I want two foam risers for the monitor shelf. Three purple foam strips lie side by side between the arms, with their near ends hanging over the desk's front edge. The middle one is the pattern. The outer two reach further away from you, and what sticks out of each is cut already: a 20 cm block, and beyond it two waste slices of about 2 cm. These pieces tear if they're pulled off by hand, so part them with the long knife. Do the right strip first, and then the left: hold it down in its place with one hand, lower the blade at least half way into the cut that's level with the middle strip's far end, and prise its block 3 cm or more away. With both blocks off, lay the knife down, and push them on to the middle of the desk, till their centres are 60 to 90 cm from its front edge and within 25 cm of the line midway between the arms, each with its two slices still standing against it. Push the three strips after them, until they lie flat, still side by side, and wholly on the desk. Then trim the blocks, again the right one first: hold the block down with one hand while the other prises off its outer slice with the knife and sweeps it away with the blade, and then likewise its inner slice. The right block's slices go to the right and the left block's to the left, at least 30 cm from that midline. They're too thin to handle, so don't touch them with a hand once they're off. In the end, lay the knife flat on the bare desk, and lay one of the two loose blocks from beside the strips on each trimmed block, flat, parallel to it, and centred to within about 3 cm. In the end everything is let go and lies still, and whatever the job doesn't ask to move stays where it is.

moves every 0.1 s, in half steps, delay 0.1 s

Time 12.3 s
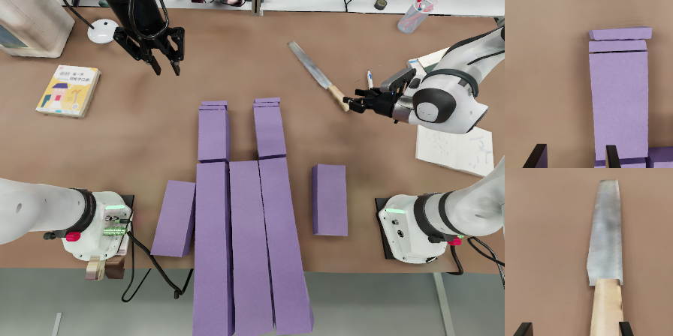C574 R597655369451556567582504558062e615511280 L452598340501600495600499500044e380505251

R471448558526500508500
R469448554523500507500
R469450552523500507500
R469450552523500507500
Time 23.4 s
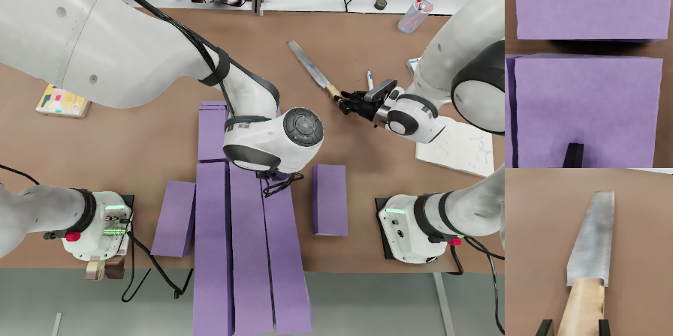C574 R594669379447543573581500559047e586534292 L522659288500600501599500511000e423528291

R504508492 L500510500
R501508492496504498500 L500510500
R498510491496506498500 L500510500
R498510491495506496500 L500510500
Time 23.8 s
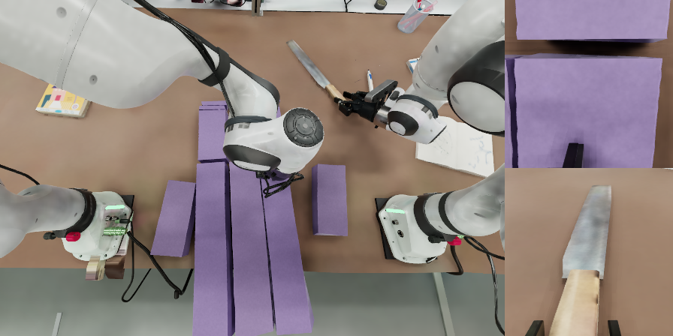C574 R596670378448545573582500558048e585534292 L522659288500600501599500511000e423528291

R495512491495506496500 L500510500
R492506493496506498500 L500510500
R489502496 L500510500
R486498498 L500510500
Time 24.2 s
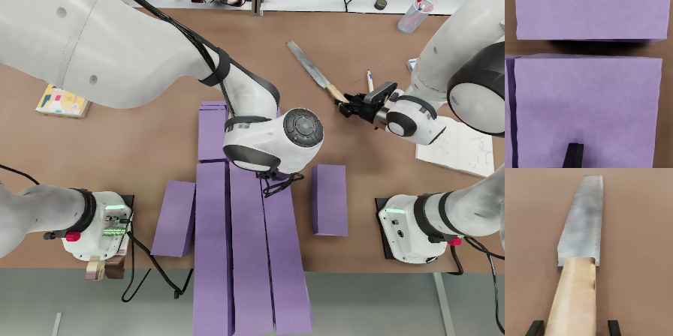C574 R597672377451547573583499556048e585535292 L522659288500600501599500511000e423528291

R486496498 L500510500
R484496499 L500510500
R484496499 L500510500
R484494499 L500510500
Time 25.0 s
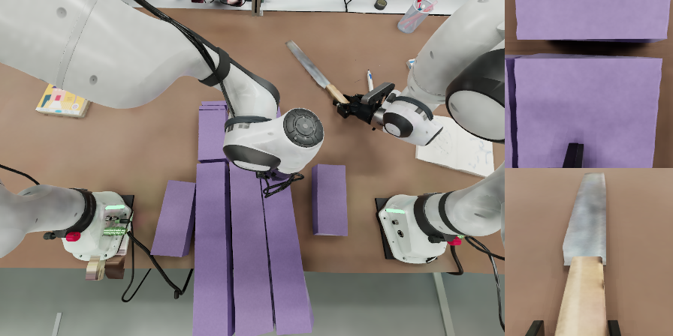C574 R595672377451548573583499556048e584535291 L522659288500600501599500511000e423528291

R501494502 L500510500
R501494502 L500510500
R501494502 L500510500
R501494502 L500510500
R503494500 L500510500
R503496500 L500510500
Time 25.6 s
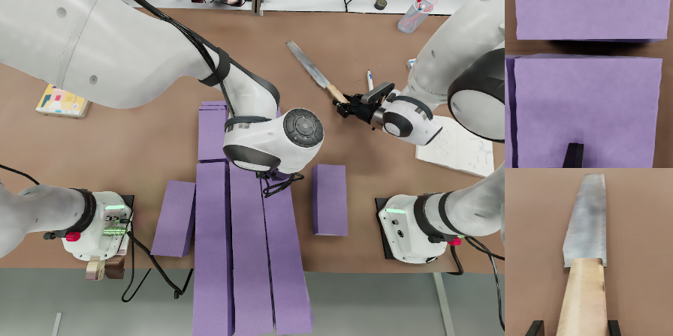C574 R595672377451548573583500555048e584534291 L522659288500600501599500511000e423528291

R504498499 L500510500
R504498499 L500510500
R504500499 L500510500
R504500499 L500510500
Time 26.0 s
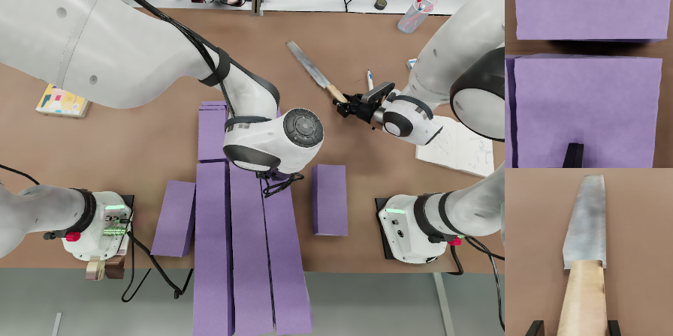C574 R595672377452548573584500555048e585534291 L522659288500600501599500511000e423528291

L500510500
L500510500
L500510500
R498500497 L500510500
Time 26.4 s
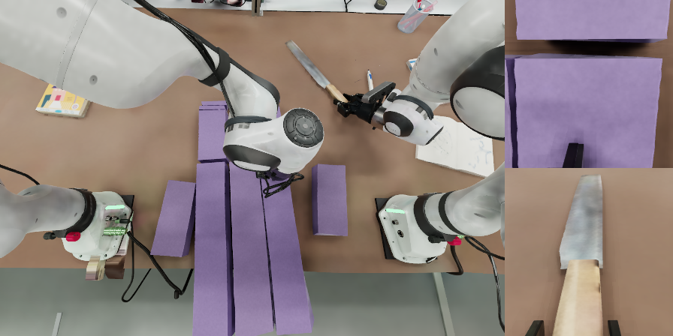C574 R595672378452548574584500555048e585534291 L522659288500600501599500511000e423528291

R498500497 L500510500
R498500497502498499460 L500510500
R498500497502498499460 L500510500
R498500497500498500460 L500510500
R498500497500498500464 L500510500
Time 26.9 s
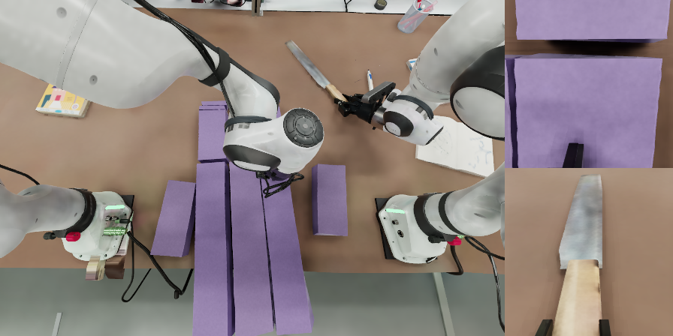C574 R595672378452548574584500555036e585534291 L522659288500600501599500511000e423528291

R498500497501498502464 L500510500
R498500497501498502464 L500510500
R498500497 L500510500
L500510500
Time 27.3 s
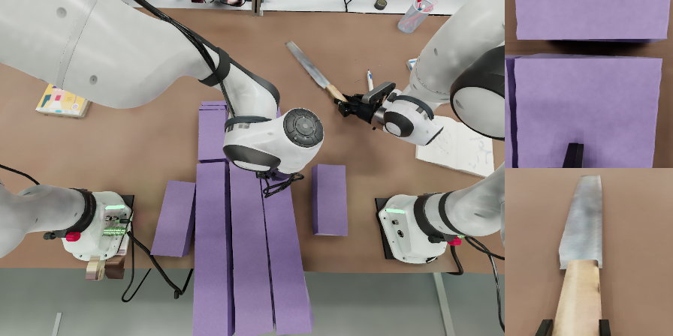C574 R595672377452547574583499555035e585534291 L522659288500600501599500511000e423528291

L500510500
L500510500
L500510500
L500510500
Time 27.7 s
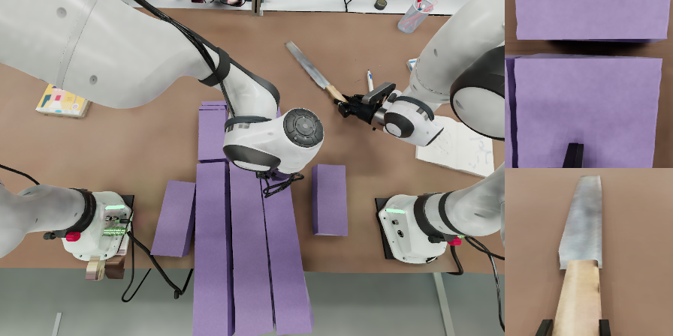C574 R595672377451547574583500555035e585534291 L522659288500600501599500511000e423528291

R501486502 L500510500
R501472502500498500490 L500510500
R501448502500494500490 L500510500
R501426502501494502490 L500510500
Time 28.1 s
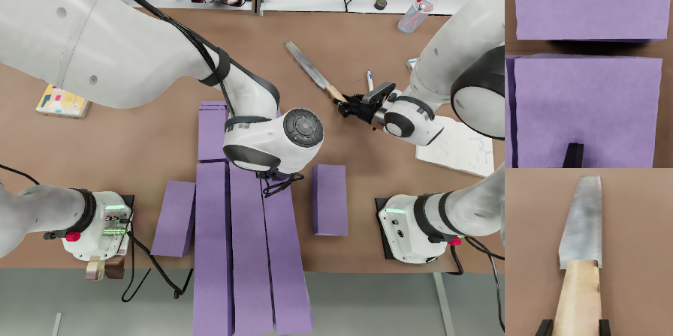C574 R595671377450547573582500557035e586532290 L522659288500600501599500511000e423528291

R500418500501494502490 L500510500
R498422494 L500510500
R494444489e541448458 L500510500
R494466489e523466467 L500510500
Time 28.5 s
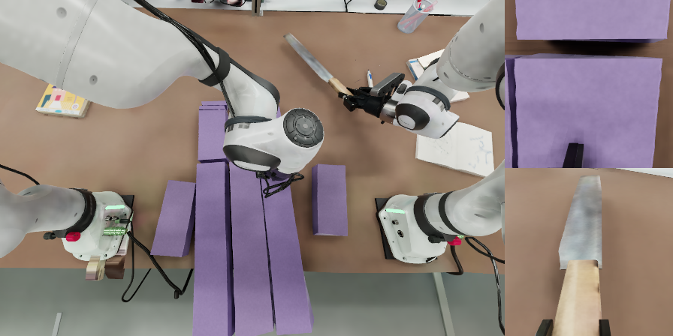C574 R596661378448545572581500559035e592526288 L522659288500600501599500511000e423528291

R494482489 L500510500
R495494494 L500510500
R498496497 L500510500
R498494501 L500510500
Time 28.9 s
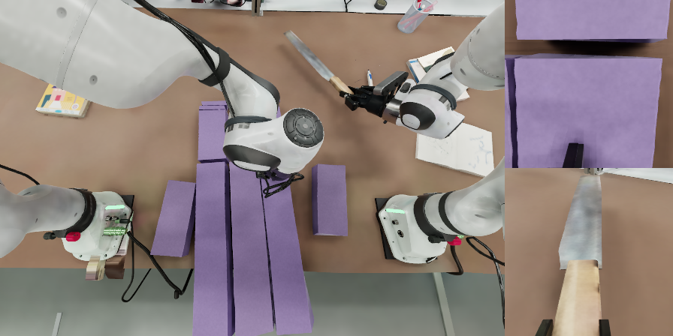C574 R595659377447545572581500559035e594523285 L522659288500600501599500511000e423528291

R498494501 L500510500
R497494502 L500510500
R497496502 L500510500
R498496504 L500510500
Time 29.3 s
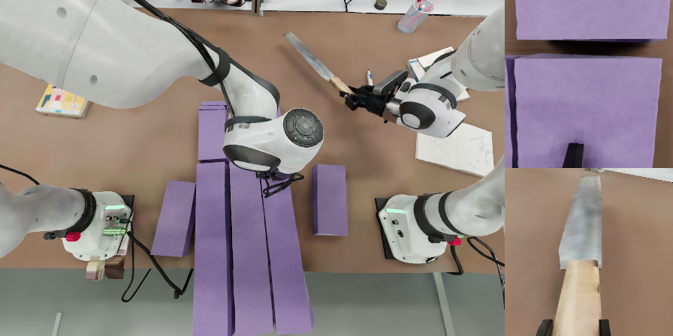C574 R595659377448546571580499560035e593523284 L522659288500600501599500511000e423528291

R500496503 L500510500
R500498503 L500510500
L500510500
L500510500
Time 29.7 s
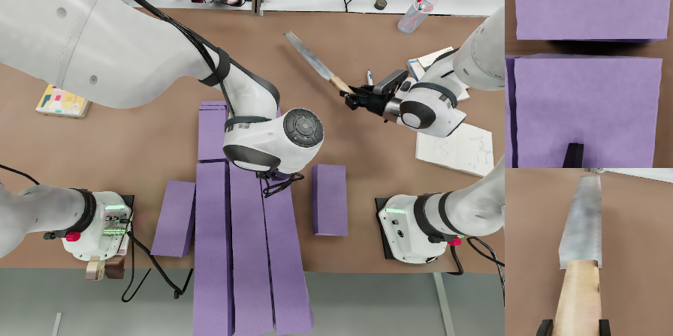C574 R595658377448546572581500559035e594523284 L522659288500600501599500511000e423528291

L500510500
L500510500
R504494499496494505490 L500510500
R508486494490488510490 L500510500
R514470492483478521490 L500510500
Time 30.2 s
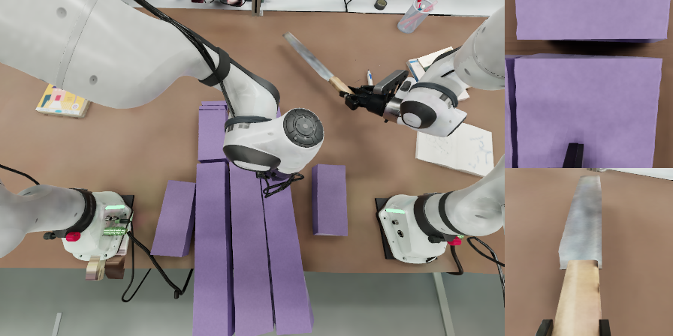C574 R595659376446547569579502561035e595522284 L522659288500600501599500511000e423528291

R519452495478472530490 L500510500
R518440501473470534490 L500510500
R516434508470468536490 L500510500
R506432511466468534490 L500510500
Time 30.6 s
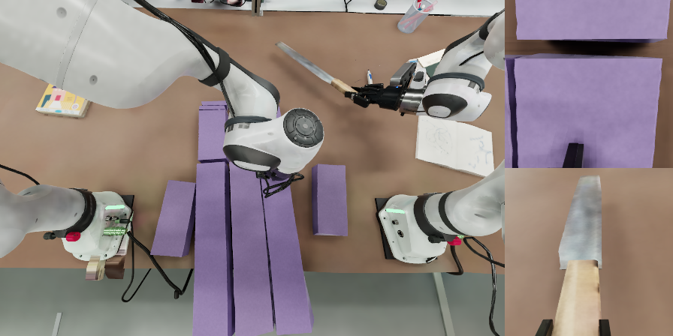C574 R598653373428548550566523572035e602520289 L522659288500600501599500511000e423528291

R495436514462466532490 L500510500
R491444507458464527490 L500510500
R486452501454464526490 L500510500
R486462485450464521490 L500510500
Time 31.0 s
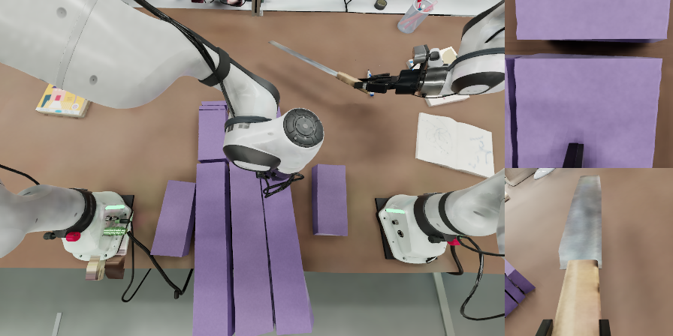C574 R598641373414543528547546575035e609519294 L522659288500600501599500511000e423528291

R487476470446464519490 L500510500
R492494441441464515490 L500510500
R497506414439464512490 L500510500
R503516389435466507490 L500510500
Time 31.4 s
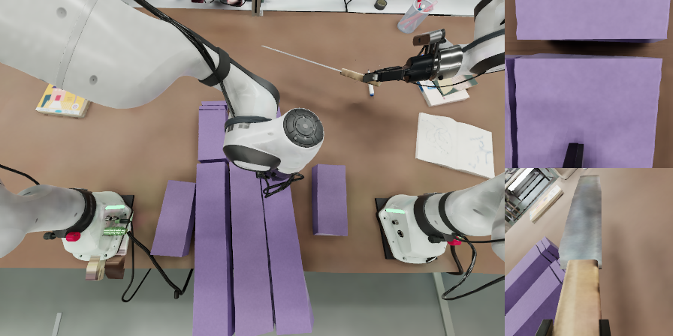C574 R598633366407537503529567568035e613520298 L522659288500600501599500511000e423528291

R506518371434466506490 L500510500
R505514362432468504490 L500510500
R501508360431470503490 L500510500
R495506360430472501490 L500510500
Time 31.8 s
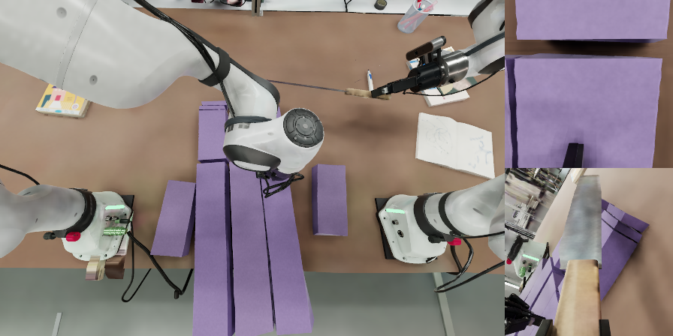C574 R600631346408531478517585549035e613522301 L522659288500600501599500511000e423528291

R491504355430474498490 L500510500
R487504356431476495490 L500510500
R483502357432476494490 L500510500
R477506376441480492490 L500510500
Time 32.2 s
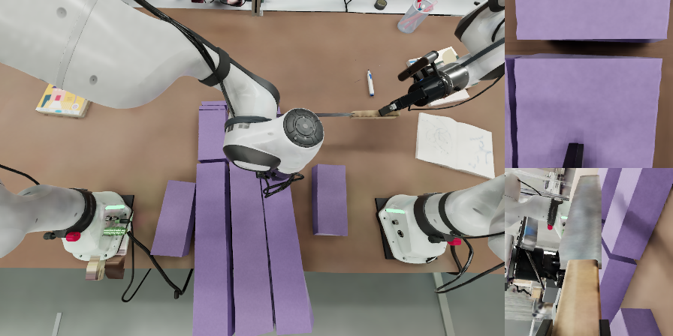C574 R600629326412522459513596524035e612523302 L522659288500600501599500511000e423528291

R476508394448484492490 L500510500
R481522426454490493490 L500510500
R486532453457496493490 L500510500
R492532471468498494490 L500510500
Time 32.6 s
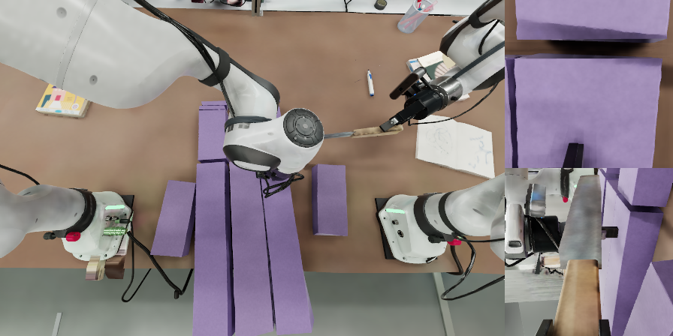C574 R598629315415516450515599507035e609524302 L522659288500600501599500511000e423528291

R497530482475500497490 L500510500
R498522491480500497490 L500510500
R498514497484502499490 L500510500
R496512501487502500490 L500510500
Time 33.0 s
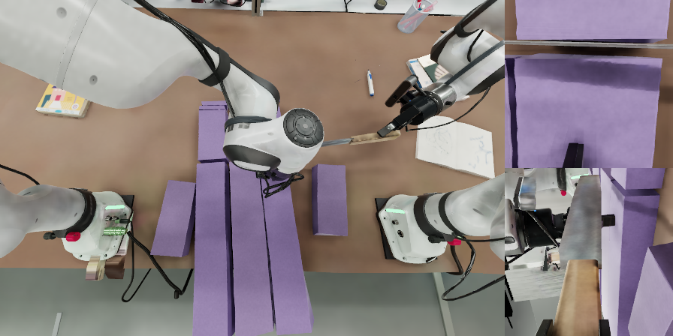C574 R598631312416515448516599502035e607527304 L522659288500600501599500511000e423528291

R497510502487502500490 L500510500
R497514502489502499490 L500510500
R498516504492502499490 L500510500
R498516504 L500510500
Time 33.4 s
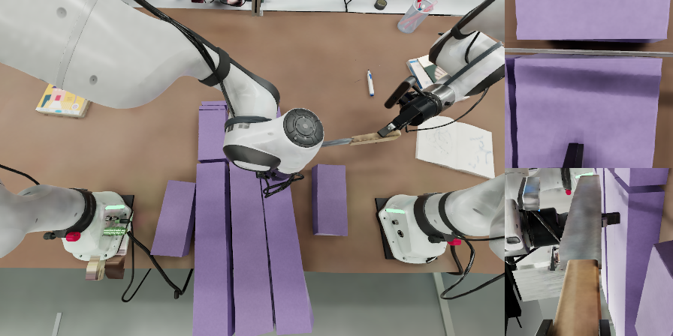C574 R597631312416512448515599498035e606529305 L522659288500600501599500511000e423528291

R498512504 L500510500
R500506503 L500510500
L500510500
R498496501 L500510500
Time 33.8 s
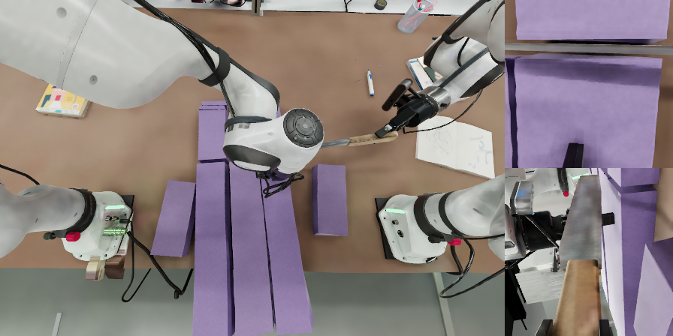C574 R598633312415512448517598495035e604532307 L522659288500600501599500511000e423528291

R498494501 L500510500
R497494500 L500510500
R499494498 L500510500
R499494498 L500510500
R499494498 L500510500
R499494498 L500510500
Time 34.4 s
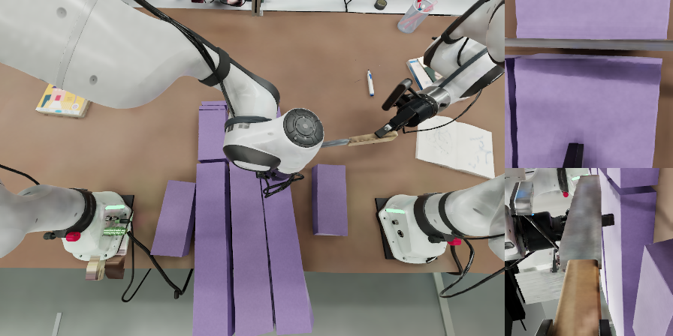C574 R597633313415512448516599496035e604532307 L522659288500600501599500511000e423528291

R499494498 L500510500
R499494498 L500510500
R499494498 L500510500
R499494498 L500510500
R499496498 L500510500
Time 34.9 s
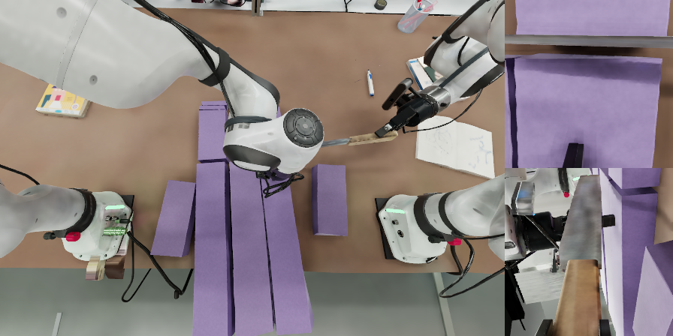C574 R597633313415512448516599497035e604532307 L522659288500600501599500511000e423528291

R499498496 L500510500
R501500494 L500510500
R501502494 L500510500
R501502494 L500510500
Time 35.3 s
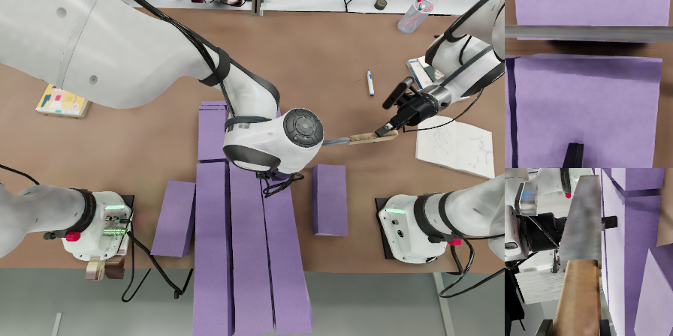C574 R597632313415511449515599497035e604531307 L522659288500600501599500511000e423528291

R502502496 L500510500
L500510500
L500510500
L500510500
L500510500
L500510500
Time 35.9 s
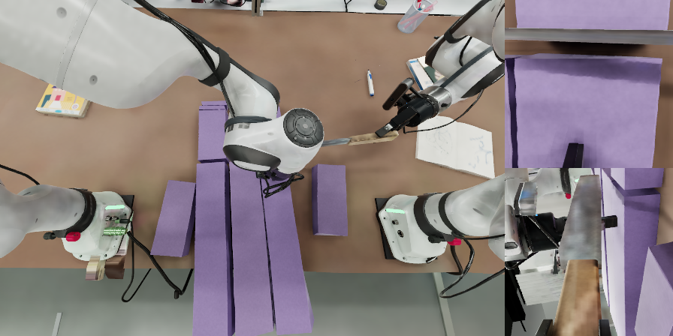C574 R597633313415511449515599496035e605531307 L522659288500600501599500511000e423528291

L500510500
L500510500
L500510500
Re524482494 L500510500
Re549468492 L500510500
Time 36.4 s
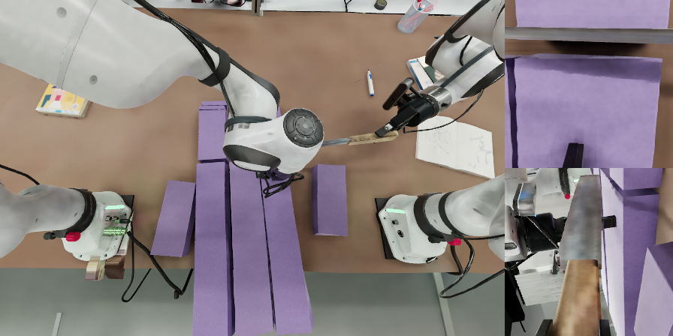C574 R597633313415512449516599496035e606530307 L522659288500600501599500511000e423528291

Re575456490 L500510500
R497492500e595448489 L500510500
R498488504e607446485 L500510500
R501488504e608450482 L500510500
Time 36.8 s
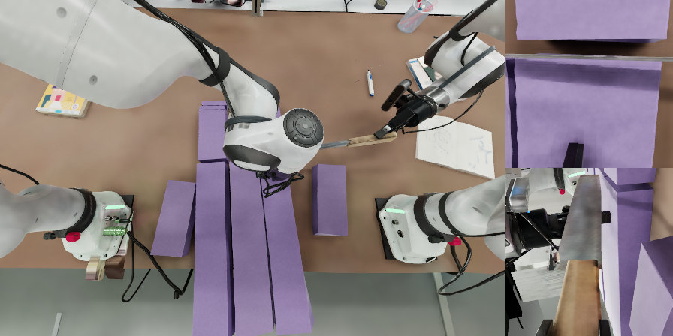C574 R597634312416512447517599496035e615525305 L522659288500600501599500511000e423528291

R501492502e604458480 L500510500
Re598468483 L500510500
R497506492e590478486 L500510500
R494510492e587486488 L500510500
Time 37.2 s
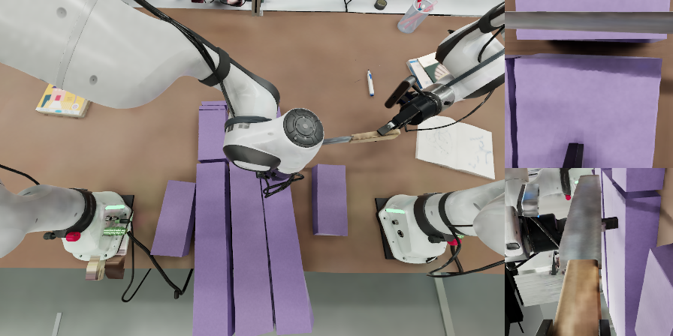C574 R598631313415512449516599497035e629519303 L522659288500600501599500511000e423528291

R495510494 L500510500
R498508497 L500510500
R500506497 L500510500
R499506498 L500510500
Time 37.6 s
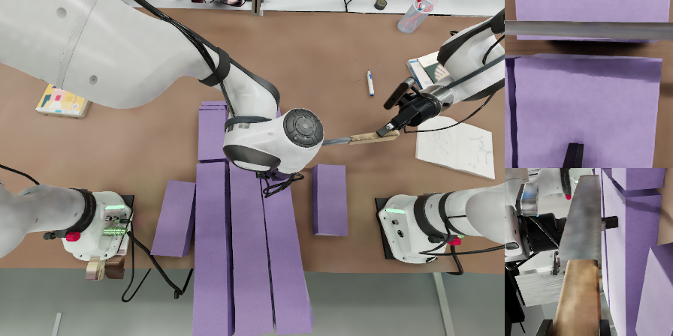C574 R598632313414512449515599496035e638518301 L522659288500600501599500511000e423528291

R497506500 L500510500
R498506501 L500510500
R501504502 L500510500
R505502504 L500510500
